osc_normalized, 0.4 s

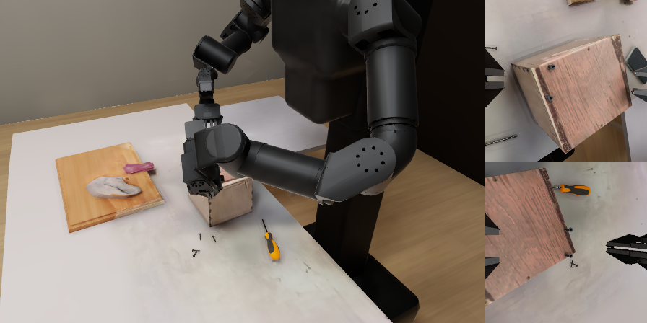R 230 -163 200, 23 60 -77, 93 -37 -1, 22. L 316 38 182, -33 -50 -80, -91 38 14, 6. Camera 597 752 749, -39 -75 -53, -89 47 0

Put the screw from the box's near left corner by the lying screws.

[-0.045, -0.123, 0.152, -0.008, -0.002, 0.011, 0.06, 0.132, 0.014, -0.302, 0.153, 0.060, -0.234, 1.00]
